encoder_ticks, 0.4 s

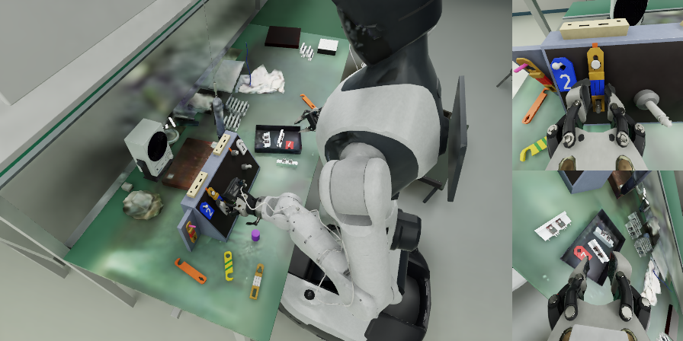R joints -37 14 -21 -131 -76 22 -3, 260 -289 128, 71 41 -57, 70 -46 55, 35. L joints 109 -71 -63 -116 83 35 -8, 380 191 138, 96 6 -28, 6 -100 -2, 23. Camera 48 628 995, 26 -56 -79, -91 -41 0
1628,2203,1812,556,1184,2300,2013,35,3290,1237,1333,725,2990,2442,1957,23

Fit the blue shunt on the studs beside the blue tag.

1628,2203,1812,556,1184,2300,2013,35,3295,1237,1335,732,2989,2443,1967,0
